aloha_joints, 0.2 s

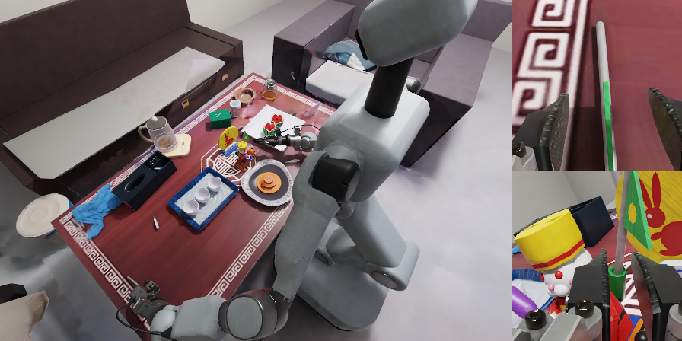R joints -71 65 11 80 45 15 -37, 477 -77 129, 74 67 0, 61 -68 -41, 17. L joints 77 -30 -25 -45 -62 -4 30, 377 755 32, 76 12 -64, 16 -99 0, 44. Camera -49 535 1035, 36 -43 -83, -76 -65 0
[1.350, -0.528, -0.431, -0.792, -1.078, -0.074, 0.517, 0.44, -1.236, 1.134, 0.193, 1.390, 0.791, 0.267, -0.641, 0.17]

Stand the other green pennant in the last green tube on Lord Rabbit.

[1.303, -0.539, -0.411, -0.758, -1.059, -0.070, 0.529, 0.35, -1.236, 1.134, 0.193, 1.390, 0.791, 0.267, -0.641, 0.18]
